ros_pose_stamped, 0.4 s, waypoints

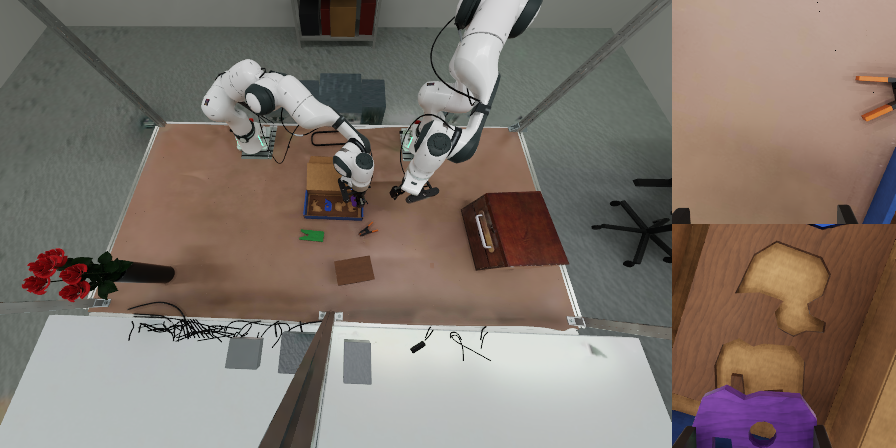R 396 126 79, -1 -1 -100, -96 -28 1, 66. L 443 321 240, 0 0 -100, 33 -94 0, 79. Camera 854 35 1063, -31 -2 -95, -2 100 -1
right_pose: {position: {x: 0.3956, y: 0.1257, z: 0.0786}, orientation: {x: 0.800, y: -0.599, z: 0.000, w: 0.005}}
right_gripper: {position: 0.0657}
left_pose: {position: {x: 0.4426, y: 0.3215, z: 0.2397}, orientation: {x: -0.986, y: -0.169, z: -0.001, w: 0.001}}
left_gripper: {position: 0.0795}

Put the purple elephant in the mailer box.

right_pose: {position: {x: 0.4015, y: 0.1107, z: 0.0525}, orientation: {x: 0.798, y: -0.602, z: -0.003, w: -0.001}}
right_gripper: {position: 0.0248}
left_pose: {position: {x: 0.4427, y: 0.3214, z: 0.2397}, orientation: {x: -0.986, y: -0.168, z: -0.001, w: 0.001}}
left_gripper: {position: 0.0802}
